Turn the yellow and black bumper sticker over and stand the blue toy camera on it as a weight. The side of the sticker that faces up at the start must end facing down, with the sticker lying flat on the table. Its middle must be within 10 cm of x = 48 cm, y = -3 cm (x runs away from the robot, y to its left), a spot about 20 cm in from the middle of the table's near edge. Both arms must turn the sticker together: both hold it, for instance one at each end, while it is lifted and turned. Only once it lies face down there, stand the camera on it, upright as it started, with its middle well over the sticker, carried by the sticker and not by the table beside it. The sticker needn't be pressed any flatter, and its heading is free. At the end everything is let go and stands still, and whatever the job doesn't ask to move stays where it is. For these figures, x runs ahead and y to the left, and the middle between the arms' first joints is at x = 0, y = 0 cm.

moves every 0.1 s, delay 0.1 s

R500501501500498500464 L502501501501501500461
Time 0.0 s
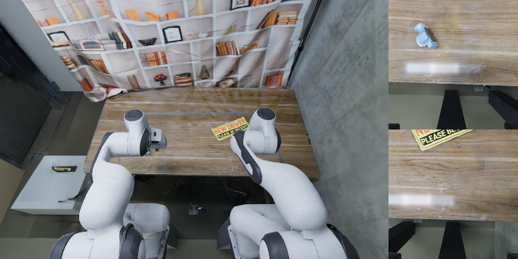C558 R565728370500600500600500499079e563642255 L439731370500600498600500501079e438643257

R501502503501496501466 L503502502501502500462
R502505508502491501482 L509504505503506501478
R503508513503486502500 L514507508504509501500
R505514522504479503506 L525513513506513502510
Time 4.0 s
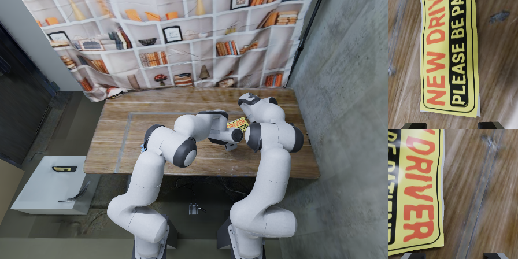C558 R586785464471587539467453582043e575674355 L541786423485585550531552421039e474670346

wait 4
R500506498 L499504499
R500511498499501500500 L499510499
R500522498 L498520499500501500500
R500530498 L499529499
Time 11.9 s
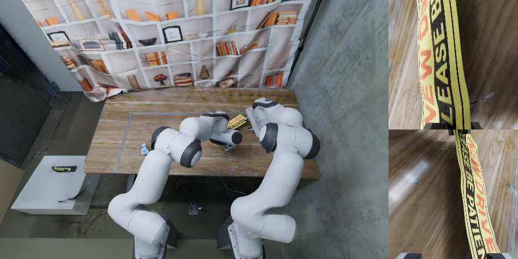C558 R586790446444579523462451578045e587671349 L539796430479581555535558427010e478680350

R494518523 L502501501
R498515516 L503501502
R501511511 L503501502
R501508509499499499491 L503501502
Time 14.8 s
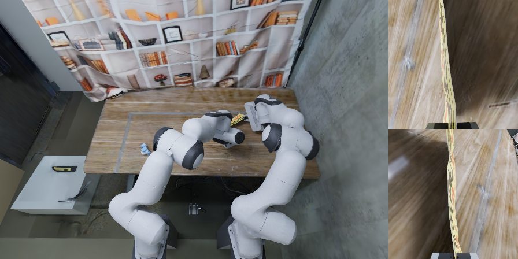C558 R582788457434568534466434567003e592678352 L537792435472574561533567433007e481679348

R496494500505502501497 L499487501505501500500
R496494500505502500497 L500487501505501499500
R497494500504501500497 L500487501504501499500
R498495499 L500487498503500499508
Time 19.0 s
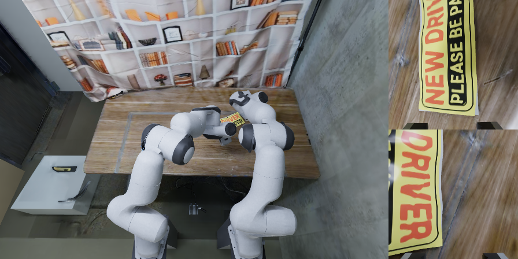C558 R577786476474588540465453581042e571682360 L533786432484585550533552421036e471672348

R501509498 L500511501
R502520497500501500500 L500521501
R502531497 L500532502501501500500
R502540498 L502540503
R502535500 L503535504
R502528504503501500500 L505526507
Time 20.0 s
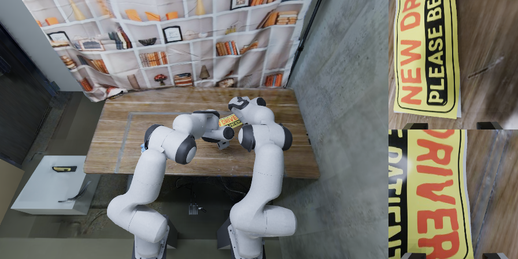C558 R577799473474589537467456584042e572688362 L531796431484586548533551420036e473676351

R501509508504500499500 L507507509503501499500
R501508507504500499500 L506507508
R501506507504500499500 L504506505
R501505507504500499500 L503504503
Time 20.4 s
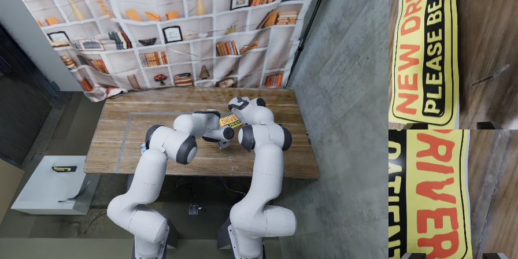C558 R577799473474589537467456584042e572689362 L533797432485585550532552421036e474678351

R501505507504500500500 L501501502
R501505507504500500500
R501505505503499500500 L499498500
R501506503 L499498499
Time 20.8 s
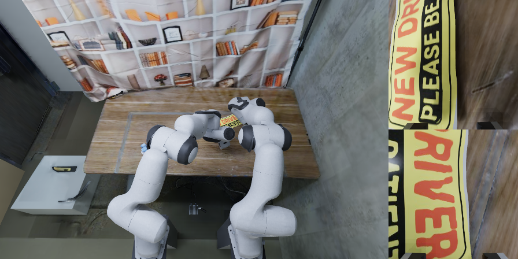C558 R577799474474589539467454583042e572689363 L533798433485585551532552421036e474679352

R501506501 L499498498
R501506500 L499498498
R501505499 L498498498
R500505499 L498498498
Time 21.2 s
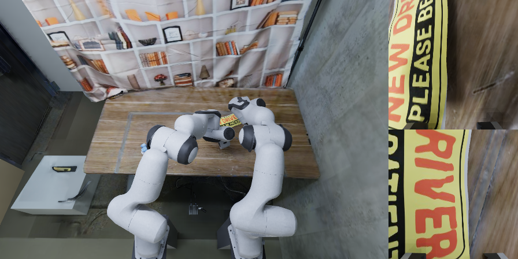C558 R577800475474588540466453582042e573690363 L533798433485585551532552421036e474679352

R500505498 L498498498
R500505498 L498498498
R500505498 L498498498
R500505498 L498498498
R500505498 L498498498
R500505498 L498499498
R500504498 L498499498
R500504498 L499499498
R500505498 L499500499
R500505498
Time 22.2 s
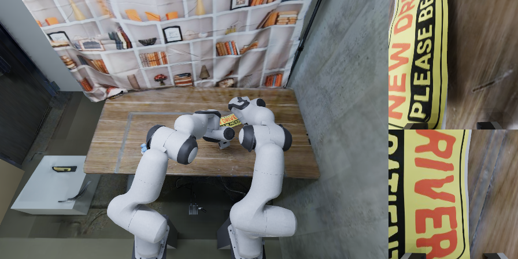C558 R577800475474588540466453582042e573690363 L533797433485585551532552421036e474679352

R500505498
R500504498
R500504498 L503501509500496500500
R500503498 L506502517500492500500
R500503498 L503503522500493500500
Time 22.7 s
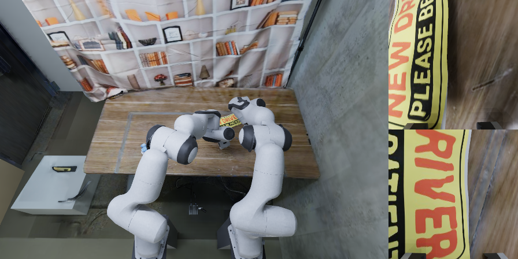C558 R577800475474588540466453582042e573690363 L533797433485585550533552422036e474678352

R500502498 L501505525500494501500
R500502498 L499509523499496502500
R500502498 L498512520499498502500
R500502498 L501512514498499502500
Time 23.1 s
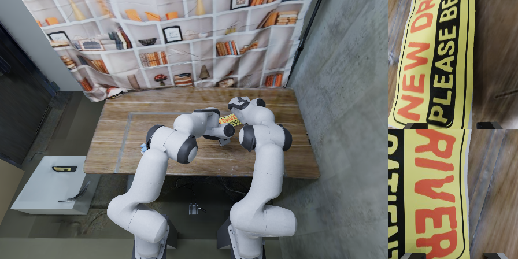C558 R577800475474588540466453582042e573690363 L532796438484585551538553424036e474679352

R500502498 L504512509
R500502498 L506511506498499502494
R500502498 L507510505498499502494
R500501498 L507510504499499502493
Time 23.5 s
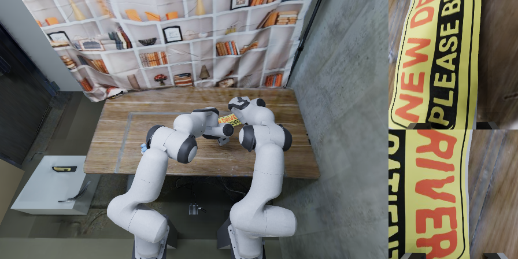C558 R577800475474588540467453582042e573690363 L531797439483585550538553424026e474681353

R500501498 L508509503
R500499498 L508508503500500502492
R500496498 L508507503501499503500
R500494498 L507506504501499503492
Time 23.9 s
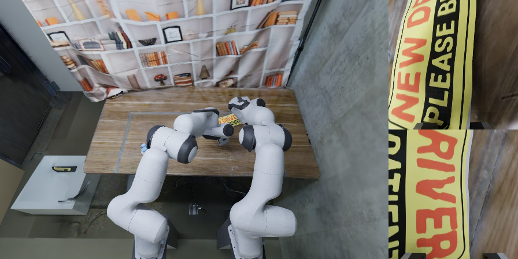C558 R577800475474588540467453582042e573690363 L532798438483585550537553424021e474681353

R500492498 L506505505501499502493
R500485496499500500510 L506504506501499502490
R500480494499499501510 L504504507501499502491
R501467486498497503509 L502503508501498502492
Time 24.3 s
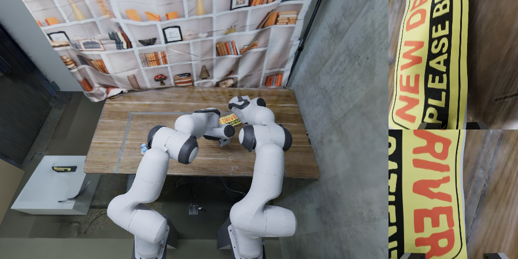C558 R578798476474587541466452581046e573689362 L533798438483585551537553424016e475681353

R503457477497496504500 L502503509501498502493
R507452463497494506500 L502501509502498502495
R509449451496493508500 L502500509502498503500
R510461440496491509500 L502500509503498503500
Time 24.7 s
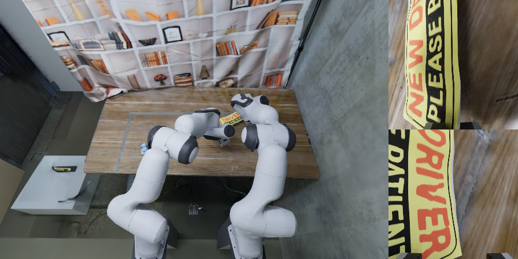C558 R579790473469586540466451580049e576683359 L533797438483584551537553424009e475681353

R509473434497490510500 L501499508503498503500
R504492442497490510500 L501499507503499504500
R499506453498491509500 L501499506503499504500
R494507469498493507500 L501500505503499504500
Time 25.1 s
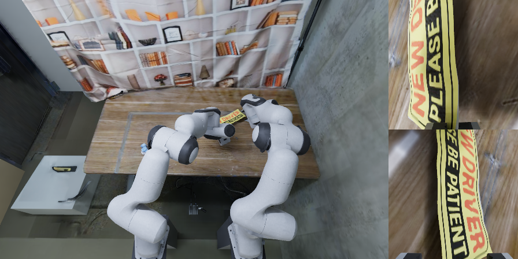C558 R583788460460584536464449578049e583675354 L533796439483583552536555425008e475681353

R492504481499495505500 L501501505502498503500
R491497491500497503500 L501502504502498503500
R493492495500498502500 L501503504502498503500
R495489496 L501503504502498503500
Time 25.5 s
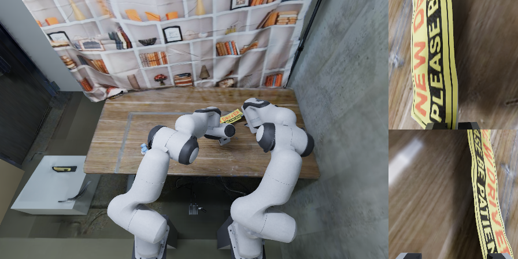C558 R582793455455583533463449577049e586676353 L532796439482583553536556425007e475681352

R497488496 L501503504501498503500
R498487496 L502503503
R498487496 L502504503
R498488496 L502505502
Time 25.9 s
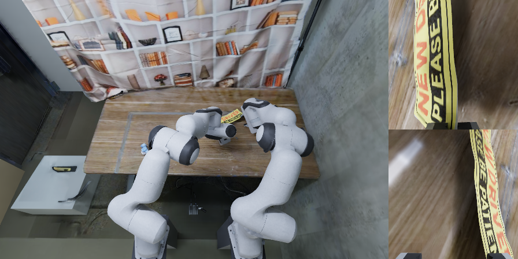C558 R582793455454583533463448577049e586676353 L532795440479581554536558427007e476681352

R498489496 L502505502
R499492495 L502504502
R499495495 L501503501
R499498496 L501502500
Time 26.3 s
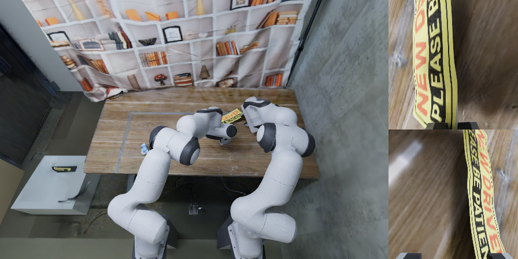C558 R582790455453582533463448577049e586674352 L533796440479581554536558427007e476682352

R500501498 L500502499
hold
R500502501
R500501502
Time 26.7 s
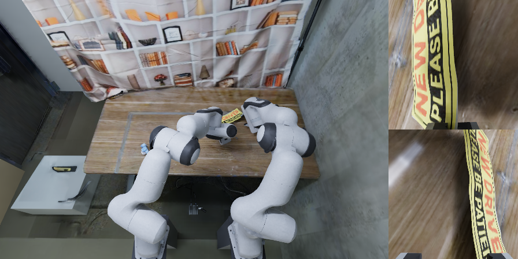C558 R581790454453582533462448577049e586673351 L533796441479581554536558427007e477682352

R500501502
R500501502
R500501502
R500501502
R500501502
R500501502
R497509511500498500496
R493516520500495500500
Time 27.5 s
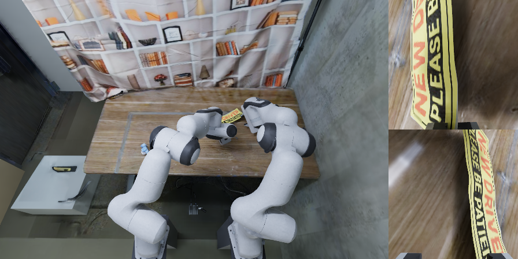C558 R581790454453582533462448577049e586674351 L533797441479582554536558427007e477682352

R489519527500495500495
R487521531500496500500
R487520531
R488518529
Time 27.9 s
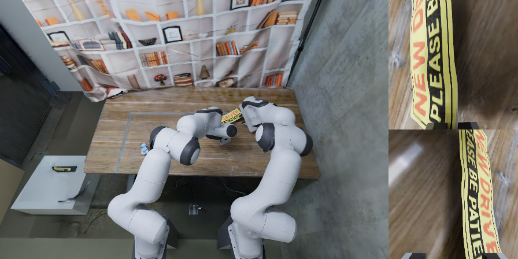C558 R578793459451581532461447575042e586678354 L533797441479582554536558427007e477682352

R492514524499499499496
R495511519
R499508513
R501506509
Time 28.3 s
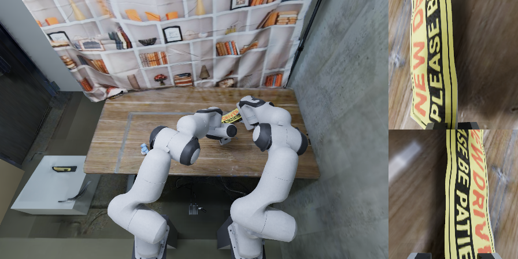C558 R576796464450581532460446574034e585683357 L533797441479582554536558427007e477682352

R501505506498500498493
R501505505498500498493
R501505505498500498494
R500505504498500498507
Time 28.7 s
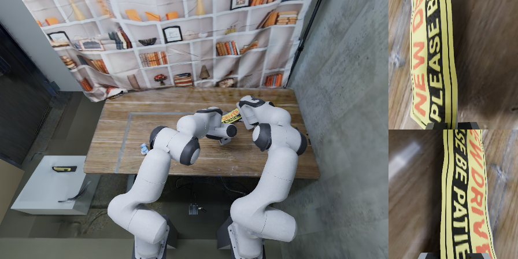C558 R576796465451581532460446574023e585684358 L533797441479582554536558427007e477682352

R500504503
R500502502
hold
R501499500500500500492
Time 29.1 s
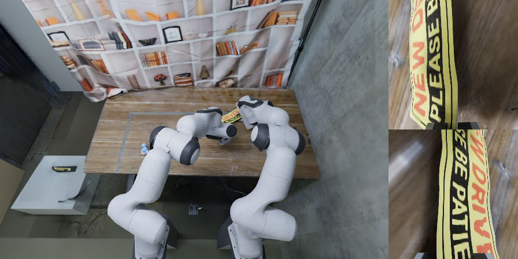C558 R576797466452582531459448575025e584685359 L533797440479582554536557427007e476682352

R501499499500500500492
R501499499500500500494
hold
hold
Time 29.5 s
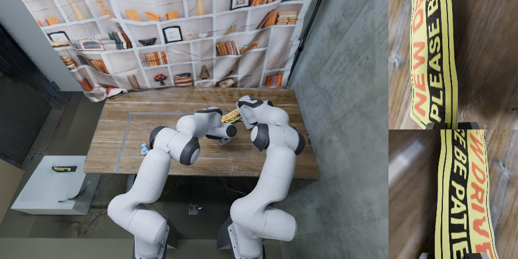C558 R576797466452582531459448575018e584685359 L533797440479582554536557427007e476682352

hold
R500500499500500500491
R500500499500500500491
R500500499500500500492
R500500499500500500494
R500500499500500500495 L501502498
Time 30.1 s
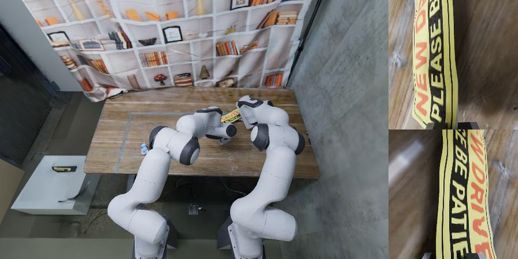C558 R576797466452582531459448575014e584685359 L533796441479582554536557427007e476682352

R500500499500500500495 L501502498
R500500499500500500504 L501502499
L501502499
L501502499
L501502499
L501502499
L501502499
L501502499
L501502499
L500502499
L500502499
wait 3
R500498499501500501500 L500500500501500501500
R500496500502500501500 L499498501
R498490502505500503490 L498492503504500502500
R497485504508500504490 L497487505506500503500
R496481507510500506490 L495482508508500504500
R494478509512500506490 L493477511509500505500
R493475511512501506490 L492474514510499505494
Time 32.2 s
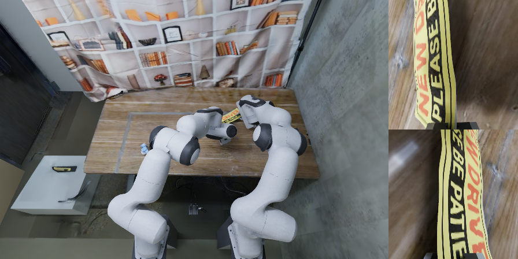C558 R575795467448578535461442572011e587685358 L533795441479580556534560428006e477681352

R492475512513501506489 L490472516511499505495
R493478511511501505491 L490475515510499505500
R494482509509501504492 L491478513509499504500
R495487506507501502493 L492482510507499503500
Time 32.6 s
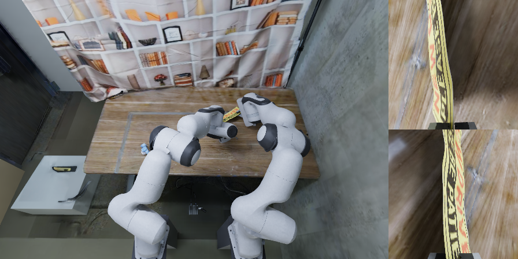C558 R574790470444572541464434566006e589685357 L532791443477576561532565431003e477680350

R497490504505501501494 L494485509506499503498
R497493503504501500495 L494487508505499502498
R498493503503501500495 L495487507505499502498
R498493503503501500495 L495487507505499502498
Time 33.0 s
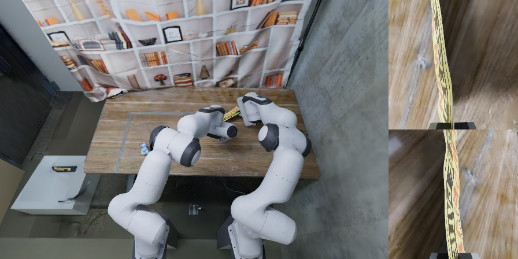C558 R573789470443571543465433565005e590685356 L531790444476575562532566432003e477679350

R498493503503501500495 L495487507505499502498
R498494502503501500496 L495489506504499502498
R499496501 L497491504503499501499
R500498500 L498494502
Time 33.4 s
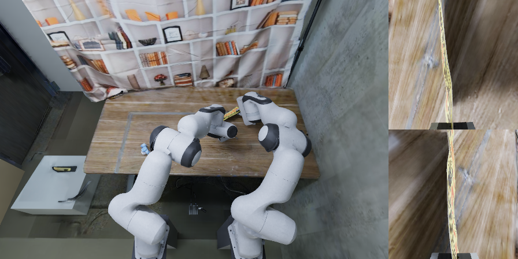C558 R573788471444570545465431564004e590684356 L530788445475573564531569434001e478679349

L500495501
L500496500
L500497500
hold
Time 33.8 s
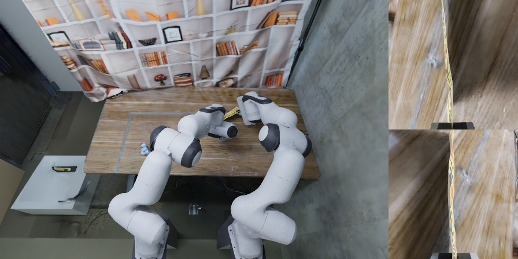C558 R573787471444569545466431563003e590684356 L530787446474572565532569435001e478678349

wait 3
R500500500 L500498500
R500498499499500500497 L500497500499500500500
R499495498497501499497 L498494499497500499500
R498492497495501498497 L497492499495501498500
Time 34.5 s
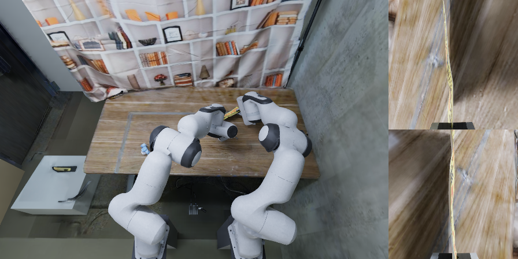C558 R573787471444569545465431563003e590683356 L530786446474572565532570436001e477677349

R496488495492502496497 L494488497492501496500
R494485493490502495497 L492486496489502495500
R492482490487503493497 L489483495486503493500
R490480488485503492497 L487482494484505492500
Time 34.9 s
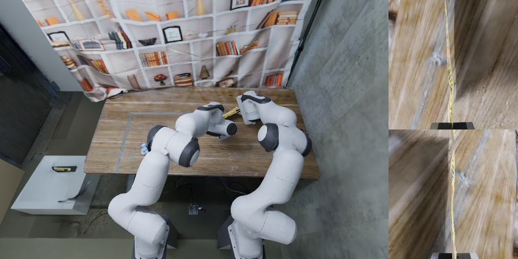C558 R572784470446572543465434566003e588680355 L529783445475575562533566433001e475675348

R488479483482504491497 L484481492482506490500
R487478480480505491497 L482480490481507489500
R485478475478507490497 L479480487480507489500
R483479471476508490497 L477480486479508488500
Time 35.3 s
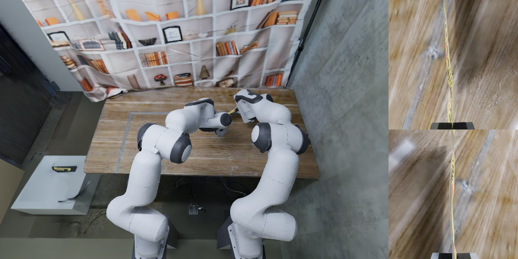C558 R568779467453581534463446576003e580674353 L524777443483585550534553422001e466669348

R482481468475509490497 L475483484478509488500
R481482465475509489497 L474485483477510487500
R481485463474510489497 L473489483477511487500
R480487462474511489497 L472491483477511488500
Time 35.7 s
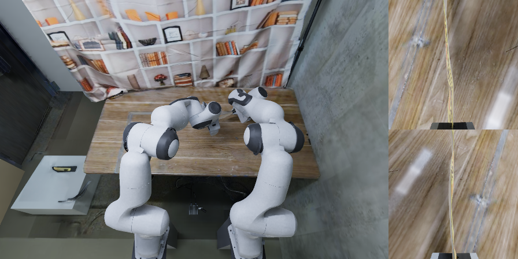C558 R561774458463592516464470589003e570667350 L515771438495596528532528409001e453663348

R480490462475512490497 L472493483477511489500
R480492462475512490497 L473494483477511490500
R481494462475512490497 L475495484477511490500
R482495463475512490497 L476496484477510490500
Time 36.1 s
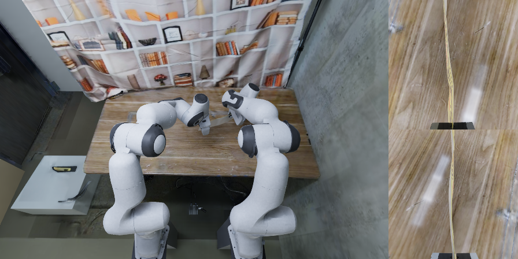C558 R554773449469595498470492595003e565663347 L507770433503600507526506404001e444661347

R482496464475512490497 L477498486477510490500
R483497465475511490497 L478500488477510490500
R485498466475511490497 L480503490477510490500
R486500469476511490497 L482505494476510490500
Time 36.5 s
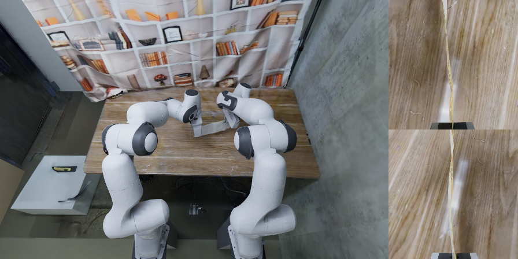C558 R546773435472593475480520596003e561662346 L497770425506598481516480403000e437661348

R488502472476511490497 L485508497476509489500
R489505475476510490497 L486510499476508489500
R490510480477509491497 L489513501476507489500
R491514483477508491497 L490515503477506489500
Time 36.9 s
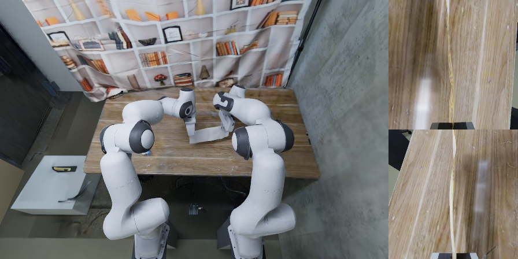C558 R540774424472585456488542590003e559663347 L490772419505591458507458410000e433665352

R492518487478507492497 L492517506478505490500
R493520490479507493497 L493519508480503490500
R493522493481506493497 L494520510482502491500
R494522495482506494497 L495521511483502491500
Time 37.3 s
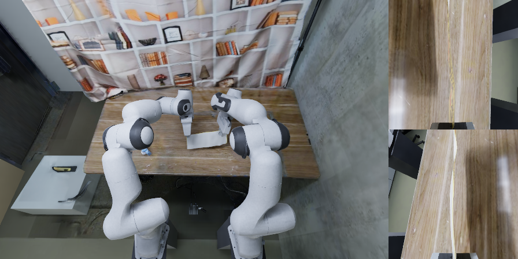C558 R536778418471576442494559580003e558668351 L486777415504580440502440420000e432674358

R496522498484505494497 L496520513485501492500
R497521499485504494497 L498519514486501492500
R498519501486504494497 L499518515488500492500
R499518502487503495497 L500516515489500492500
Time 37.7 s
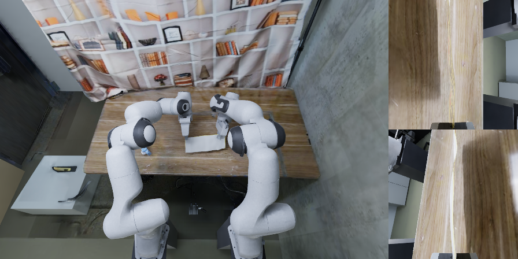C558 R535783415470569434496568573003e557673355 L484782414502572430500430428000e432681362

R500516504489503495497 L501514515491499493500
R501514504491502495497 L502513515493498493500
R501511505492502495497 L502510516495498493500
R502508505493502495497 L503507516496498493500
